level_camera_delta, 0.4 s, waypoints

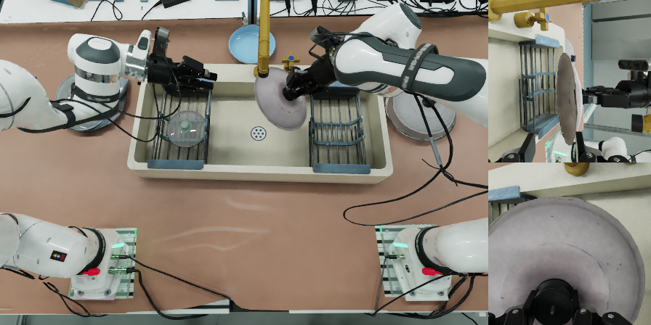R 128 748 472, -57 82 3, 82 57 -1, 37. L -105 707 486, 94 35 -2, 35 -94 -1, 43. Camera 1035, -2 95 32, 100 2 0

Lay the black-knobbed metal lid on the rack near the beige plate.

R580490490497501462463 L420510500504498515522
